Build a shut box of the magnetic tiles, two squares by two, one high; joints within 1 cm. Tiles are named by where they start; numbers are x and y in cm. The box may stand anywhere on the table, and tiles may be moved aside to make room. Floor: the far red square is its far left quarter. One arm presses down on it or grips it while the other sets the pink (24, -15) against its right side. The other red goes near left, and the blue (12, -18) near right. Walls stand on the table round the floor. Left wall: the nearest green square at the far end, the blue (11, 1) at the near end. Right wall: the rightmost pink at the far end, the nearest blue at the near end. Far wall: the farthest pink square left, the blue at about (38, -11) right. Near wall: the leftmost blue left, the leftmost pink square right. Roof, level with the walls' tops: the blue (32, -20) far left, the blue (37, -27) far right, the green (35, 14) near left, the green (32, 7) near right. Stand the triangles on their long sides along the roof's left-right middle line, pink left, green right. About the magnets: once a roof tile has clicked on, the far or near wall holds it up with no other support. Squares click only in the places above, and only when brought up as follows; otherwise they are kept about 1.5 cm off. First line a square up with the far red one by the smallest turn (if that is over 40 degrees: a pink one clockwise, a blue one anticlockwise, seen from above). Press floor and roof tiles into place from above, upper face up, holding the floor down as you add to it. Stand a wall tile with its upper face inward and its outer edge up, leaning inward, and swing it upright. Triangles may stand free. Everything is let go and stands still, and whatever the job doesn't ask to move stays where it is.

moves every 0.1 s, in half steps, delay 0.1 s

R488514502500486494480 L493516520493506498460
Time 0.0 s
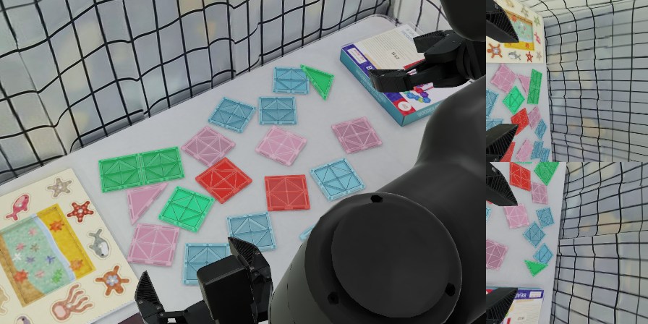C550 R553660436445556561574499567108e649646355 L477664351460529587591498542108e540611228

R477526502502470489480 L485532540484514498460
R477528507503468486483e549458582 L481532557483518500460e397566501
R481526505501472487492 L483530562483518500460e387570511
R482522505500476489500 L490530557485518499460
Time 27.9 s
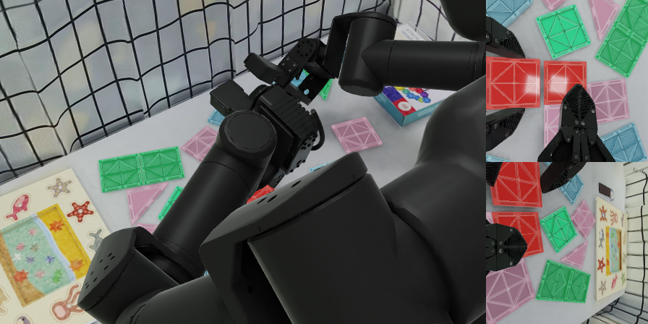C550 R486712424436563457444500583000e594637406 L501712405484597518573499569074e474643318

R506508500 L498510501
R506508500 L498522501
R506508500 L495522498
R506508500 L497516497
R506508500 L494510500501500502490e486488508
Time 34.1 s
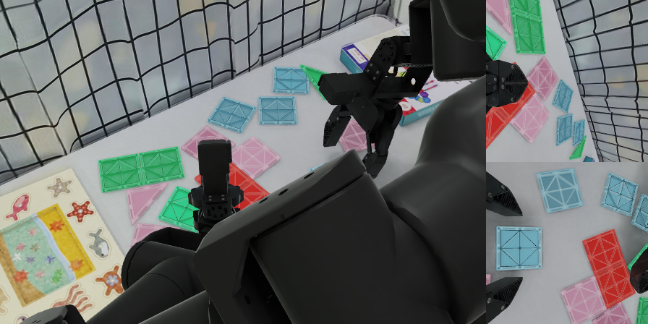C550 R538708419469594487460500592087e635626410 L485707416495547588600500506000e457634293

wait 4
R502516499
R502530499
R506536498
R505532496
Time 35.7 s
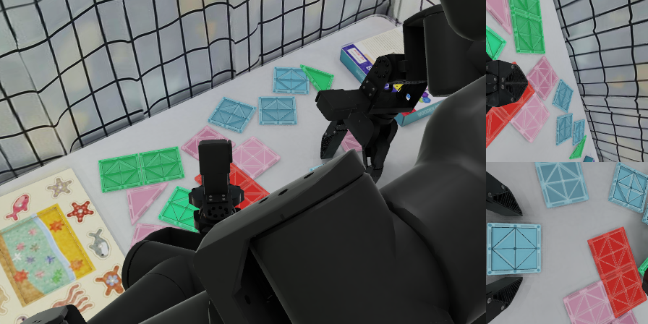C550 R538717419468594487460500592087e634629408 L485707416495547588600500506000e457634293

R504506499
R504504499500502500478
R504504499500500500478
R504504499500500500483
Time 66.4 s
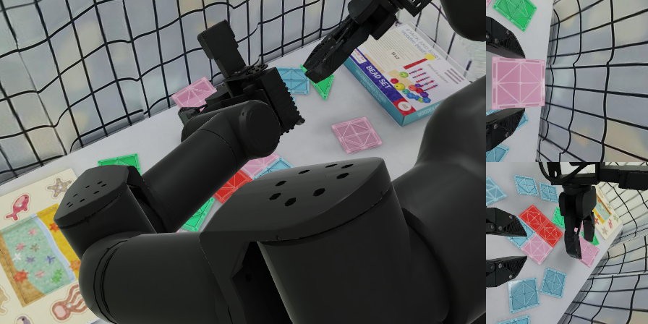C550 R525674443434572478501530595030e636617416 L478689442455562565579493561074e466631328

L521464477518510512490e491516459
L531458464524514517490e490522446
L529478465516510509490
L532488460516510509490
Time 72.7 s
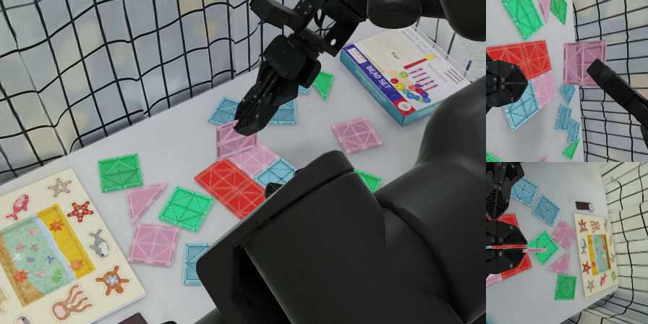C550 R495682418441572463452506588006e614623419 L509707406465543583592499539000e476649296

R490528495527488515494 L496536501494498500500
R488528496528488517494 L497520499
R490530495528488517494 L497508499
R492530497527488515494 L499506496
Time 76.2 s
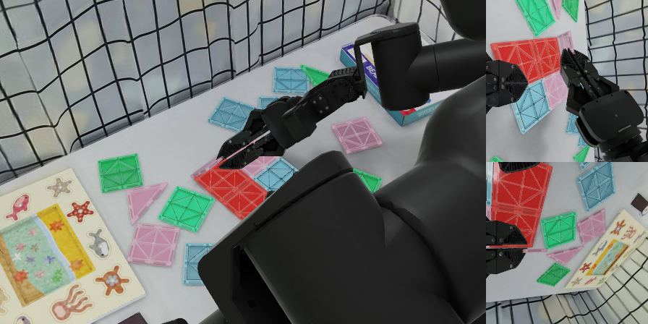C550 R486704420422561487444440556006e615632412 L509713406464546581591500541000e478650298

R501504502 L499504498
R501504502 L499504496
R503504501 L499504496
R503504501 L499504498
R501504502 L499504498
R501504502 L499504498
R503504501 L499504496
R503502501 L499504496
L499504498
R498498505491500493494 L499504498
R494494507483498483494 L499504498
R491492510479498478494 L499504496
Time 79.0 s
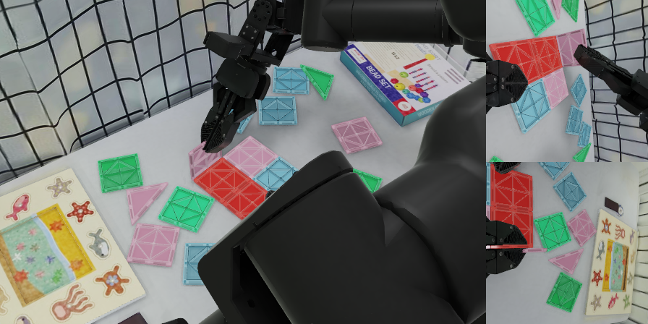C550 R481702425456576452428502570006e581623414 L509713406464546581591500541000e478650298

R498498505 L499504496
R498498505 L499504496
R498498505 L499504496
R498498505501502502516 L499504496
R498498505501502502516 L499504496
R497498503501502502514 L499504496
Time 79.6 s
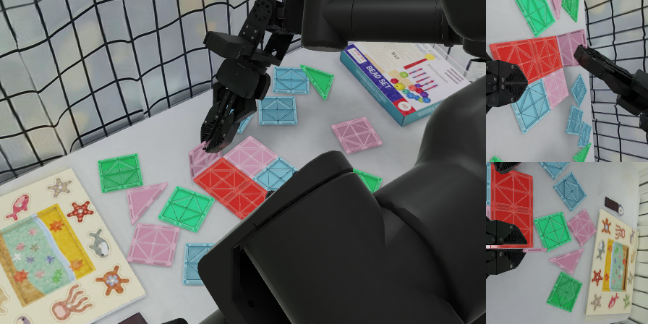C550 R481702426455576453429502570011e581623414 L509713406464546581591500541000e478650298

R497498497500500500506 L499504496
R499498496 L499504498
L499504498
L499504498
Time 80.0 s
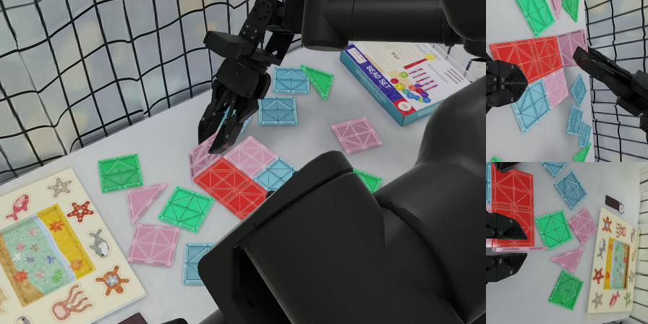C550 R481702426455576453429501570021e581623414 L509713406464546581591500541000e478650298

L499504498
R513480512500502500500 L499478498
R525460525500506500500 L499450498
R554440539503516497500 L498412511497514499500
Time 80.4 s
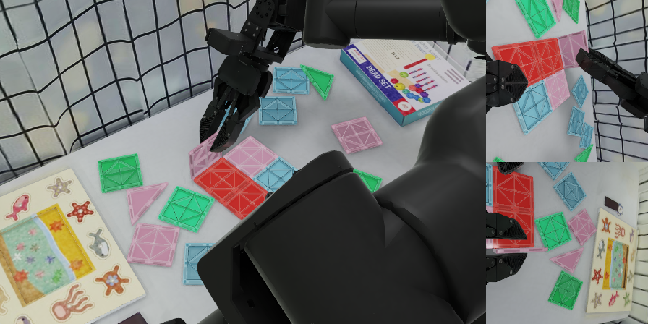C550 R482700427455576454430502571021e585622415 L509711405464548580591501541000e476649298

R572430541504524494500 L499390526493526498500
R574440531505522496508 L486404546496526500540
R565458520503518497508 L484428564497524499540e457462523
R561464515501516497507 L478446564496522501540e467468526
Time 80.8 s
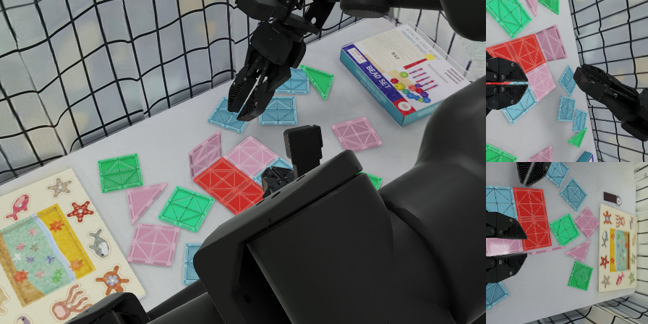C550 R495688434451579463442502581025e604619422 L508698409478555581597502525015e465640299

R540476510501512497500 L482456548500512500540
R543476511503512497500 L479468551499512503540
R551470510500514496500 L484484560494520500540
R564464521502518495500 L472476577496520501527
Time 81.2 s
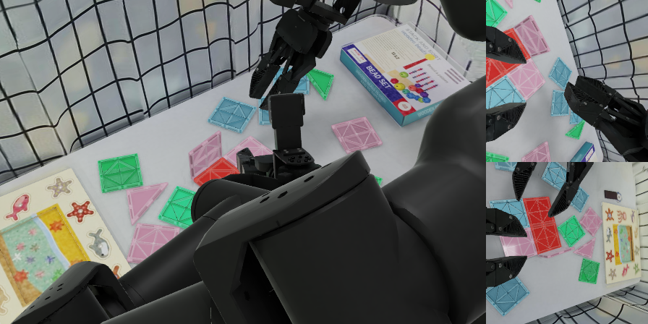C550 R505683437450581469450503587030e615616423 L506694418488560579599503513066e460635304

R541476512503512497500 L479476557499512503515
R540478510502510499500 L481480557498514501506
R549474511501514497500 L483488568494522500500
R557470519502516495500 L468482579494520502500
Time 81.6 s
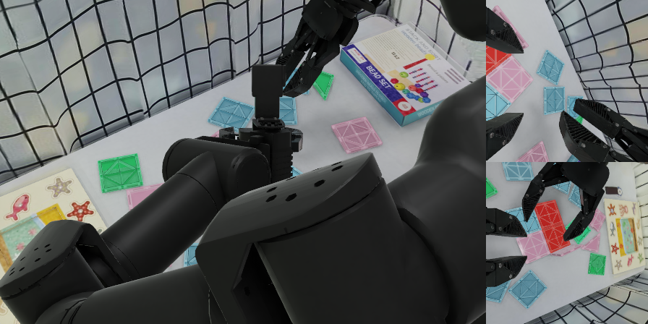C550 R515678440449582475459503591030e625612423 L503693428499564577600503499087e458630312

R543474511501512497500 L471480582494520502500e503472559
R534480510501510497500 L473484579494522502500e509472563
R531484509501510497500 L473482579494522502500
R517488504 L470490578493522503500
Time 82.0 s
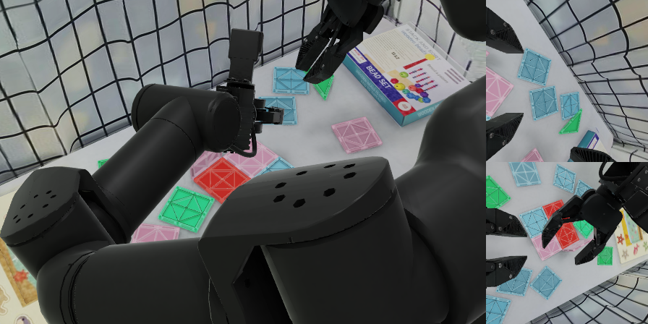C550 R523673443449583480468502595030e632609422 L498693442511569571598502483087e458624324

R507496502 L473498579493522503500
L473504575493522503500
L478518555493520503500
L485528538495516504500
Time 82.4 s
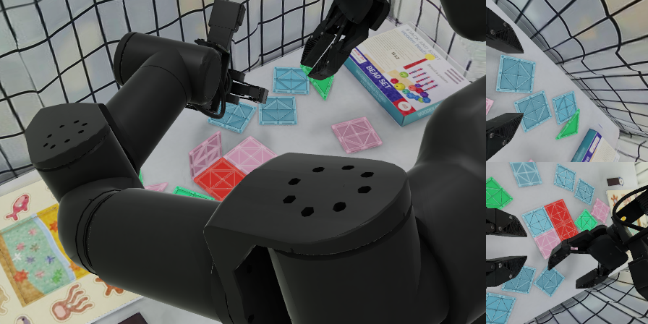C550 R525672443448584482469502595030e634608421 L494695455523574563594500467087e463617338

L490532525497514503500
L495524521496512501500
L496512517499508503500
L498508511
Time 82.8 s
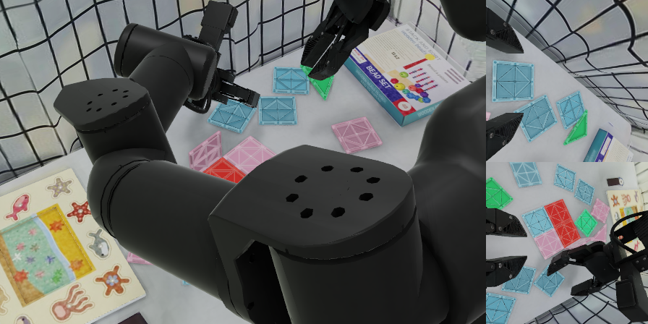C550 R525672443448584481469502595030e634608421 L492702459527577558591499459087e470616346

L502510506
L506510504
L507510506
L505508507
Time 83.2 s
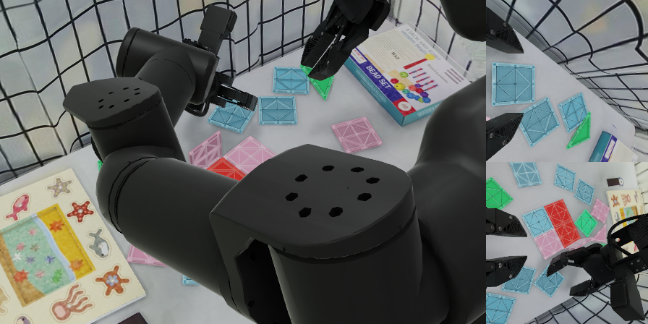C550 R525672443448584481469502595030e634608421 L491705460527577558591499458087e472617347

L506510504
L506508504
L506502504
L507496506
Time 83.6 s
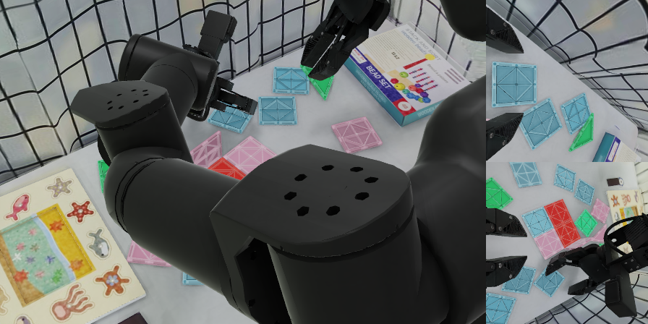C550 R525672443448584481469502595030e634608421 L491707460527577558591499458087e474618348

L507492506
L507492506
L507494506
L504494505
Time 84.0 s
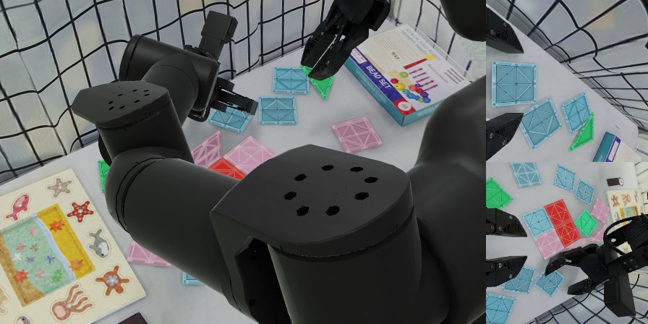C550 R525672443448584481469502595030e634608421 L491707460527577558591499458087e474618348

L504494505
L503496503
L501496502
hold
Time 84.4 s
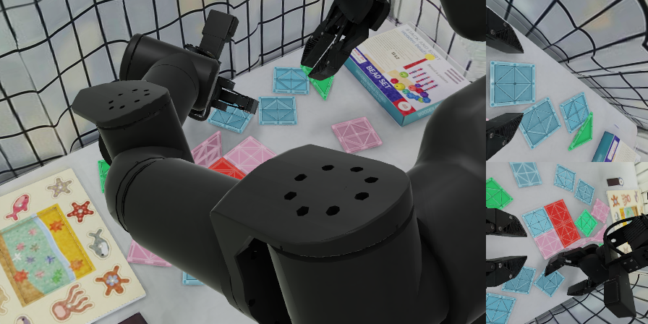C550 R525672443448584481469502595030e634608421 L492707460527577558590500457087e474618348

hold
hold
hold
L498516501
L498530501
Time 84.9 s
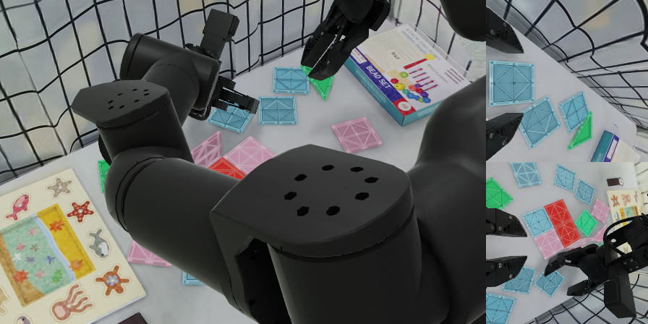C550 R525672443448584481469502595030e634608421 L492707460527576558590500457087e475618348

L503538497
L503532497
L503518497
L503514497
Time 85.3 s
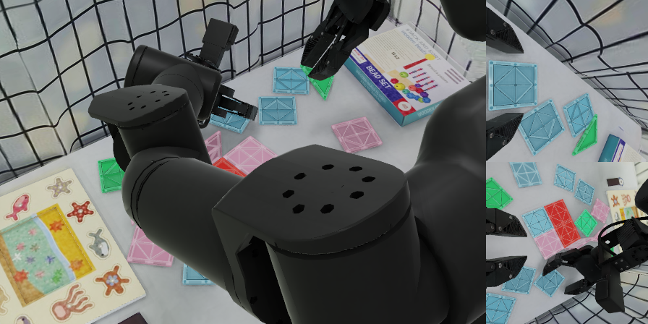C550 R525672443448584481469502595030e634608421 L492712461527576558590500457087e479620349

L503516497
L503520497
L503520497
L504518499
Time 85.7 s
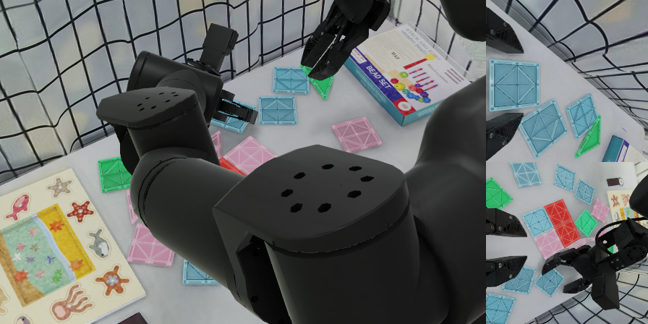C550 R525672443448584481469502595030e634608421 L492714461527576558590500457087e481621350

L503516497
L503510497
L501506497
L504502499499498498479
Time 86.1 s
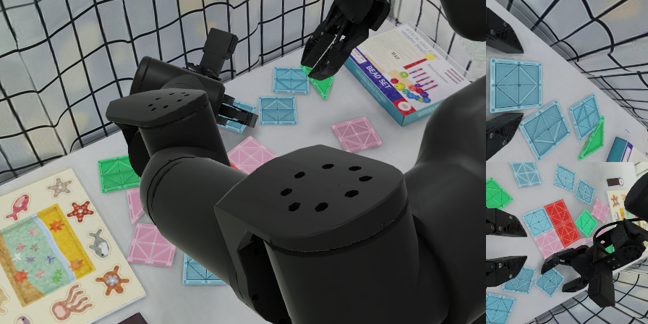C550 R525672443448584481469502595030e634608421 L492716461527576558591500458087e483622351

L504502499499498498479
L504502499499500498482
L501502497500500500492
L501502497500500500492
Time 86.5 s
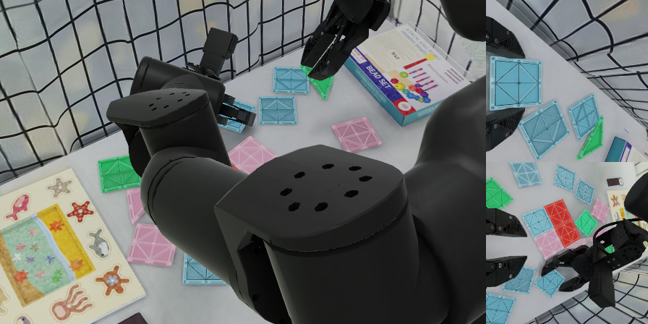C550 R525672443448584481469502595030e634608421 L492716461527576559591500458074e483622351

L501502497500500500492
hold
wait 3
L500476500
L500448500
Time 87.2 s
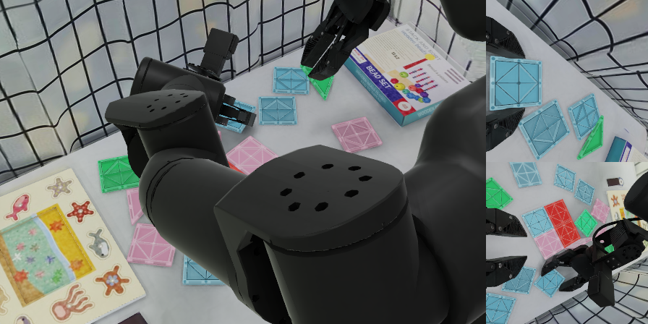C550 R525672443448584481469502595030e634608421 L492716461527576559591500458074e483622351

L498422507504502505490
L502410510510502509490
L504426509509502507490
L503432507515506516490
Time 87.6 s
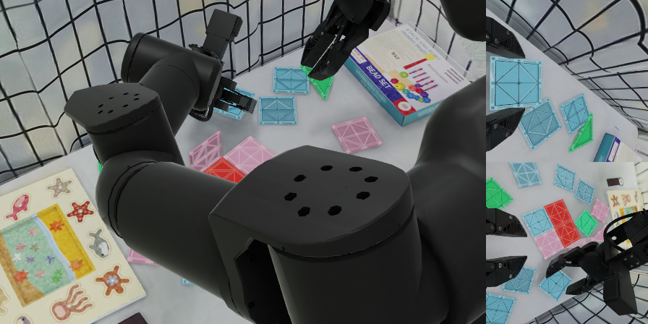C550 R525672443448584481469502595030e634608421 L492704460524576560591504458074e471617346

L500430506521506526490
L506426498522506530490
L510428492522508530490e466496466
L512432480525508531490e465500460
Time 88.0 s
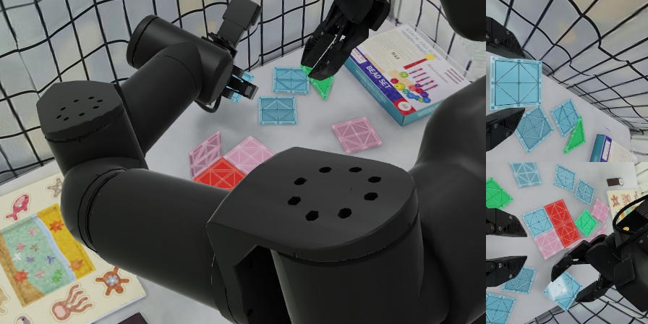C550 R525672443448584481469502595030e634608421 L491691460512571569587527458074e463614340

L514438471524506529490
L519454454522508530490
L519462448522508530490
L519478439522506530490
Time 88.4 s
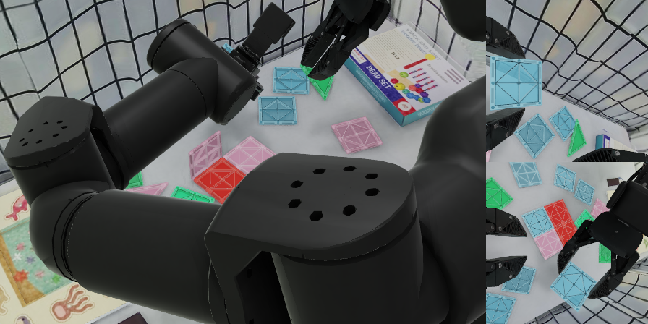C550 R525672443448584481469502595030e634608421 L492681454501561579578549461074e457614333

L522488436522506530490
L524500433520508529490
L522502434520508531490e496528461
L522502434520506531490e500532461
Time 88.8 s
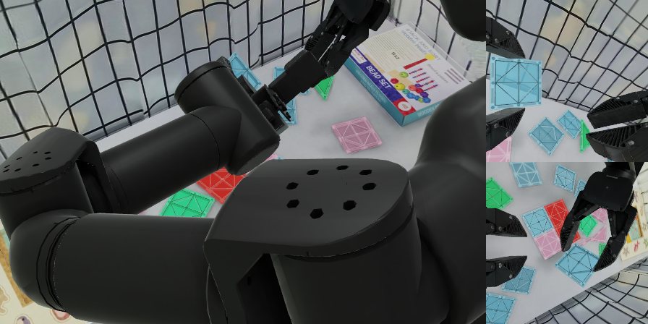C550 R525672443448584481469502595030e634608422 L495677441491544589560574470074e454617325

L525504430520506529490
R487494483500488496500 L524504433520506529490
R473488468499476492500 L519504433520506529490
R456480459499470492500 L521504432520506529490
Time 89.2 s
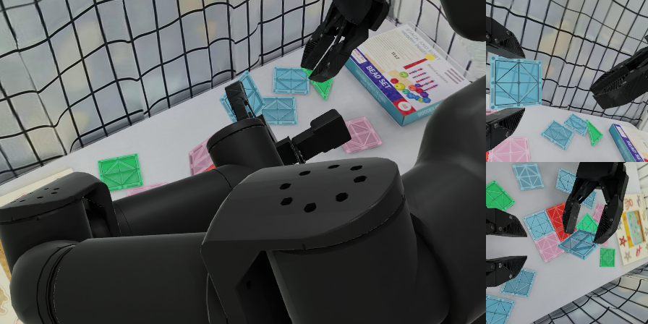C550 R524672440452585478464504593030e631608422 L498676428485527595541589481074e454622318

R454480460501468491500 L519506433520506531490
R454478458500468489500 L520516445519506527490
R454478460498468490500 L516524457515506522490
R470484477500480496500 L508518477508504514490
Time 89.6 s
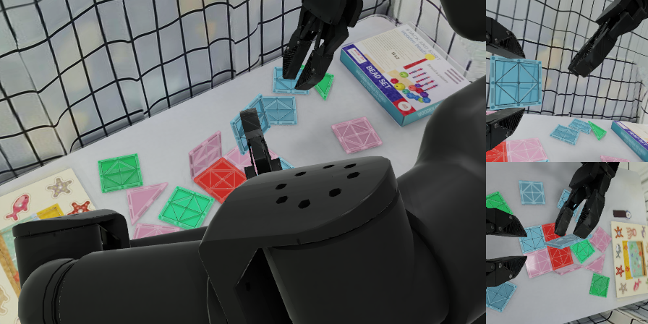C550 R516668431465587467445509583030e619606426 L501677416485509598522598495074e456627315

R476490483502484495500 L503508492502500506490
R478490481500484494500 L503496503e504506494
R472488477500482496500 L501496504
R480490486500486496500 L499496503
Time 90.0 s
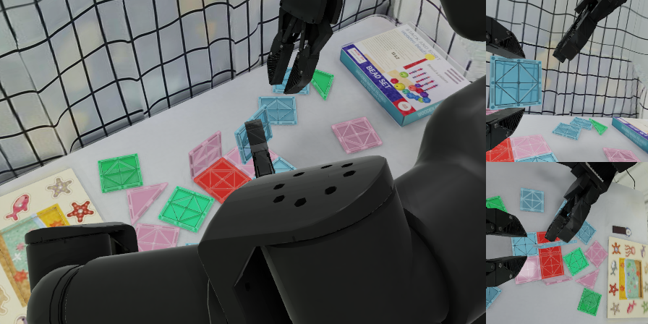C550 R511666426473588462435512575030e610604428 L502680414485506599517598496074e457629314

R484492487500488496500 L497496503
R486494491501492497500 L499496503
R488494492501492497500
R489494494501492497500
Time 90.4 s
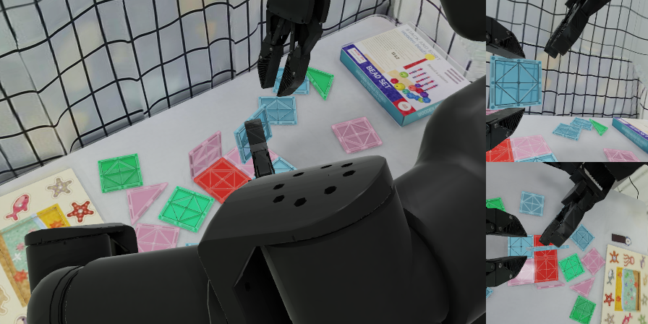C550 R509665423477589460430514570030e605603428 L502679414485506599517598496074e457629314

R489494494501492497500
R489494494501492497500
R492496497
R494498500
